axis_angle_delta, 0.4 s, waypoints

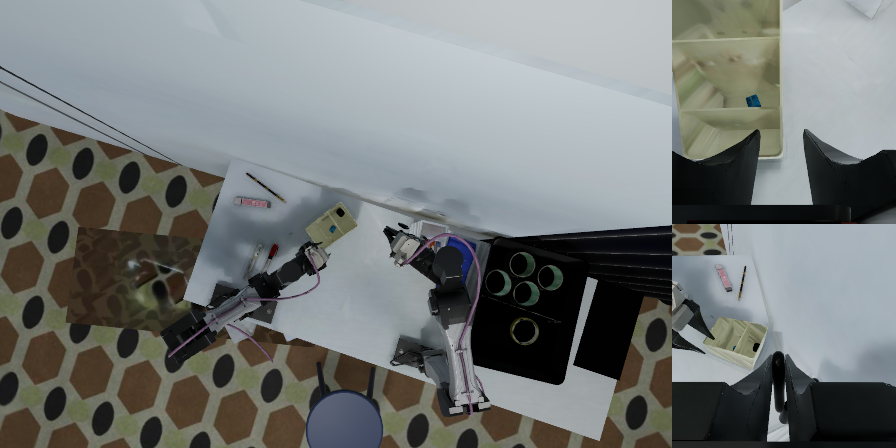R 333 -41 367, 35 89 -29, 93 -29 22, 10. L 243 108 84, 72 -57 -40, -63 -78 -2, 40. Camera 251 63 1471, 6 2 -100, 28 -96 -1

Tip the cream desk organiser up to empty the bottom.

right position: 0.0 0.0 0.0; rotation: -1.00 0.04 -0.08 0.1; gripper: 0.0
left position: 0.8 -0.6 -0.9; rotation: -0.55 0.67 -0.50 1.0; gripper: 3.2
